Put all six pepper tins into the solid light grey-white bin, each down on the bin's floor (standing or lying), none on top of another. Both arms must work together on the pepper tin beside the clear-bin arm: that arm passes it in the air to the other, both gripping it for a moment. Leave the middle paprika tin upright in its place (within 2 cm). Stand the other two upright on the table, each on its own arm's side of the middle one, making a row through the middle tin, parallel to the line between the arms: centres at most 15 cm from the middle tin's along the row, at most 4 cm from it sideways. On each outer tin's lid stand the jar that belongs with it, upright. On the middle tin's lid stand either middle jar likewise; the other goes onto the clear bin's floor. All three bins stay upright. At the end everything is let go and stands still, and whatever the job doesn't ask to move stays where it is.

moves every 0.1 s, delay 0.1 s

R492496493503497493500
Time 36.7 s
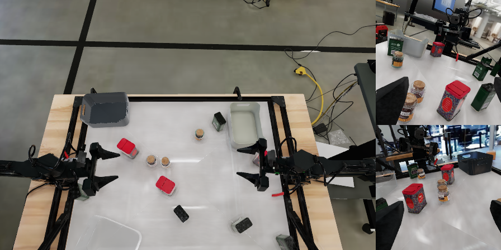C567 R545691299401509512513512598080 L444690294599505510511471405080

R483492486505495487500
R470496475509489477500
R461506468512485469500
R456512463514481466500
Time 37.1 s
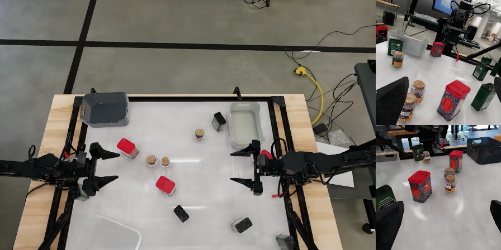C567 R537690293405531504505501600080 L444690294599505510511471405080

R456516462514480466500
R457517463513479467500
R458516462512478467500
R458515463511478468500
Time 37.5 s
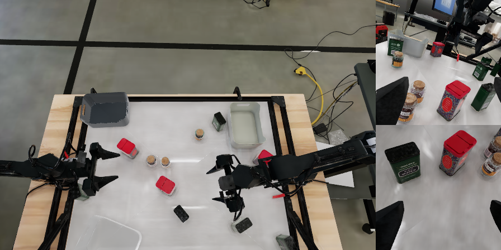C567 R519698277433573491473487595080 L444690294599505510511471405080

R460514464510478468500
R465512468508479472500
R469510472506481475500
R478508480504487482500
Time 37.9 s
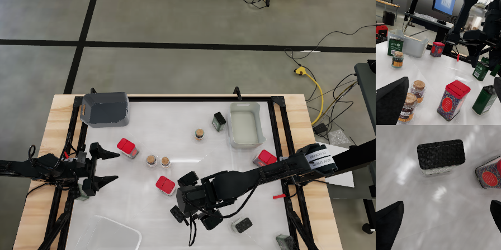C567 R504704263473595488442494581080 L444690294599505510511471405080

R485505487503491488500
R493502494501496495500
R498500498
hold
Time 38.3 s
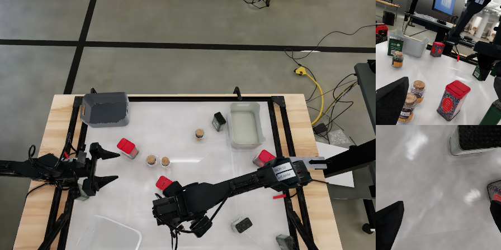C567 R499707259488599489433501574080 L444690294599505510511471405080

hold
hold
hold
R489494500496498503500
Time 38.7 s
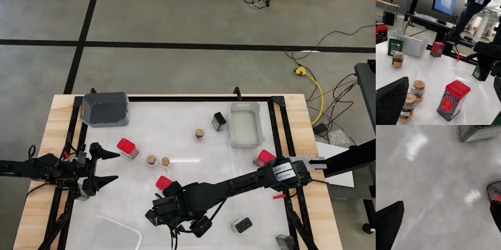C567 R499707259488599489433500574080 L444690294599505510511471405080

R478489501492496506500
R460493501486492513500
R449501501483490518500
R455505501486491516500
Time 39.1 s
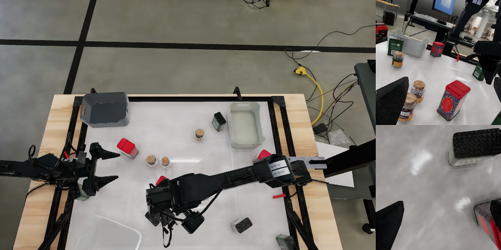C567 R488704259478594474428503569080 L444690294599505510511471405080

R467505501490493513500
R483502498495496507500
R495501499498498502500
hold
